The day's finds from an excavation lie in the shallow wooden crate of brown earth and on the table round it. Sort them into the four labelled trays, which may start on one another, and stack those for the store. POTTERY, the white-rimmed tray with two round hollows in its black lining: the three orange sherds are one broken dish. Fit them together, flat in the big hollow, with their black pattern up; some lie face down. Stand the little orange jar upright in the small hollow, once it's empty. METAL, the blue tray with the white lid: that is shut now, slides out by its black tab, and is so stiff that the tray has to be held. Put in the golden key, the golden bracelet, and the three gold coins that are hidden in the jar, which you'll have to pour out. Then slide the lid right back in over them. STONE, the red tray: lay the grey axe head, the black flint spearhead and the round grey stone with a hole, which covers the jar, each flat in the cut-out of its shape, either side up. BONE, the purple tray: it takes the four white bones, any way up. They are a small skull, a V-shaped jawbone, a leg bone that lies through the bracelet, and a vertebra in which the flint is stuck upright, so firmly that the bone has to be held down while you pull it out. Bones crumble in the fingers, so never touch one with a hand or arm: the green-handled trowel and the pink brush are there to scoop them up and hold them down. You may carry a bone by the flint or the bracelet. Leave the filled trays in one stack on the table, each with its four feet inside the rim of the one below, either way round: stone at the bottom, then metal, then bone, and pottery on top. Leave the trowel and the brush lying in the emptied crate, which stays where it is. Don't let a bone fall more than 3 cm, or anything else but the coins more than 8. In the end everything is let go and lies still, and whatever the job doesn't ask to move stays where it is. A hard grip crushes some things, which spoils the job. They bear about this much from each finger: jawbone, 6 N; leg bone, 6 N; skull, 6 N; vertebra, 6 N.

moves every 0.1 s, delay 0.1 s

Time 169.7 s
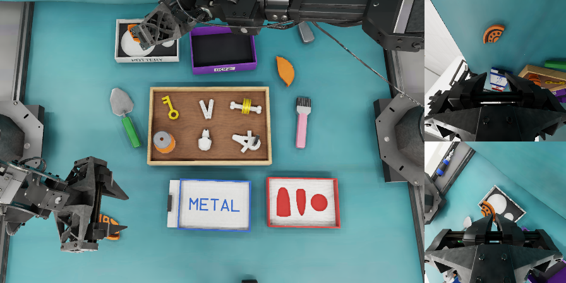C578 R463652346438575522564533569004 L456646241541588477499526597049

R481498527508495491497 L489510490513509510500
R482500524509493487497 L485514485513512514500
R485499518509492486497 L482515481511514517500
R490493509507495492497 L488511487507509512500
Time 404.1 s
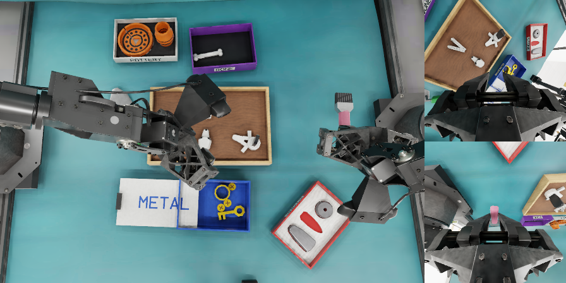C578 R564649285504591541400501508019 L493646274543590498559470425036

L507505505490481504500
L507506506490481504500
L508505505490481504500
L508505505490480504500
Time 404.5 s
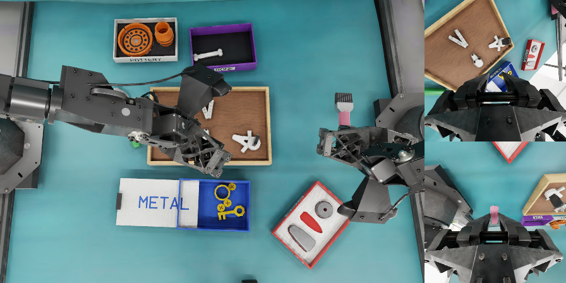C578 R564649285504591541400501508019 L496646275541591496578463450036

L508504504490480503500
L507505504490480503500
L507505505490480504500
L508505505490480504500
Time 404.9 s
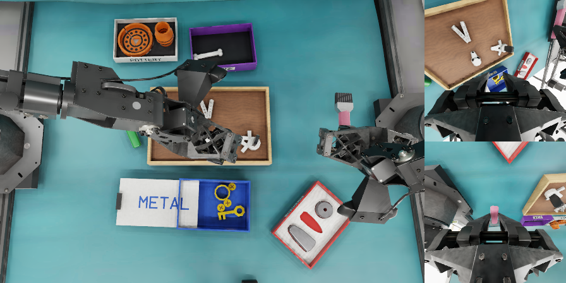C578 R564649285504591541400501508019 L499646276541591495587460473036

L507506505490481504500
L507505504490481504500
L507505505489480504500
L507505504489480504500
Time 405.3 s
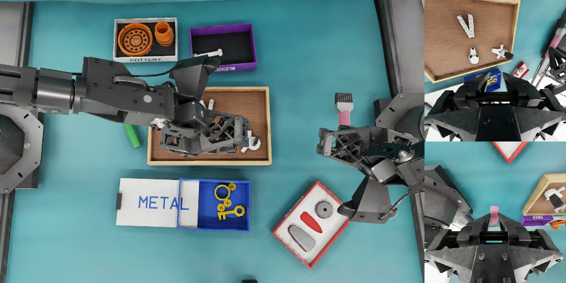C578 R564649285504591541400501508019 L502646276539592493592461501036

L507505504490480504500
L507505504490481504500
L507505504490481504500
L507505505490480505500
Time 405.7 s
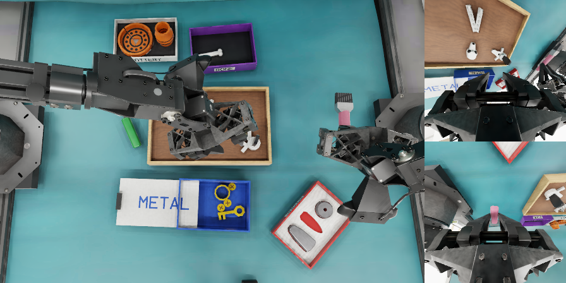C578 R564649285504591541400501508019 L506646276539592491589466532036

L508504505489480505500
L507505505490481505500
L506505505490480505500
L507504504490480504500
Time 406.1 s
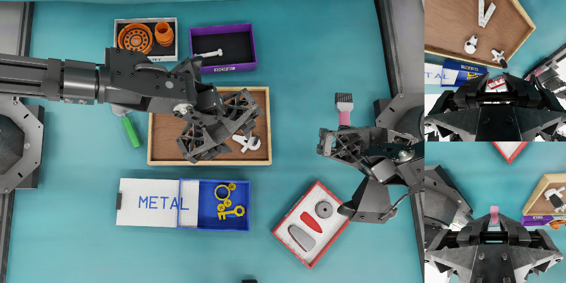C578 R564649285504591541400501508019 L509645277537592489580474554036

L508504504489480504500
L507504504489480504500
L507504503489480505500
L507504503490482505500
